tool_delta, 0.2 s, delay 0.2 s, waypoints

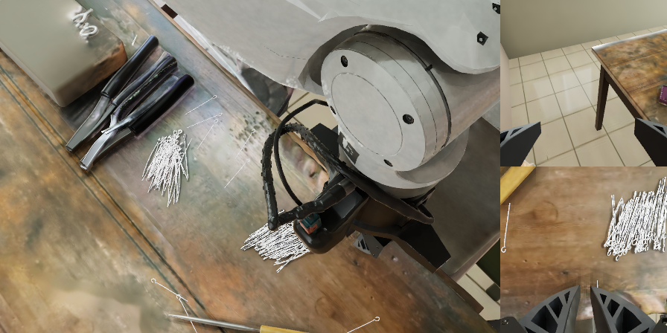R 106 507 194, 0 100 -1, -62 1 79, 10. L 332 248 -223, -76 58 -28, -34 1 94, 90. Camera 538, 0 89 45, 100 0 0

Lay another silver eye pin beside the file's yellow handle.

R490512500499500496499
